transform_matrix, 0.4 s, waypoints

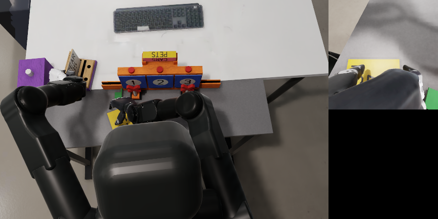R 390 188 31, -32 56 -76, 92 38 -11, 66, tips -22 76 170, -24 155 176, -27 102 120, -46 104 116, -64 103 111. L 551 359 128, 64 -14 -75, 13 99 -7, 4, tips -5 99 162, -4 129 171, 7 100 122, 26 105 118, 44 108 116. Camera 55 -34 1146, 31 1 -95, -2 -100 -2
right matrix: -0.229 0.918 -0.325 0.390 0.738 0.381 0.556 0.188 0.634 -0.113 -0.765 0.031; gripper: 0.066; thumb: -0.022 0.076 0.170; index: -0.024 0.155 0.176; middle: -0.027 0.102 0.120; ring: -0.046 0.104 0.116; little: -0.064 0.103 0.111
left matrix: -0.756 0.126 0.642 0.551 0.049 0.989 -0.137 0.359 -0.653 -0.072 -0.754 0.128; gripper: 0.004; thumb: -0.005 0.099 0.162; index: -0.004 0.129 0.171; middle: 0.007 0.100 0.122; ring: 0.026 0.105 0.118; little: 0.044 0.108 0.116

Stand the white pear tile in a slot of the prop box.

right matrix: -0.229 0.918 -0.325 0.390 0.738 0.381 0.557 0.188 0.635 -0.112 -0.765 0.031; gripper: 0.072
left matrix: -0.759 0.125 0.640 0.550 0.048 0.990 -0.136 0.359 -0.650 -0.072 -0.757 0.117; gripper: 0.000
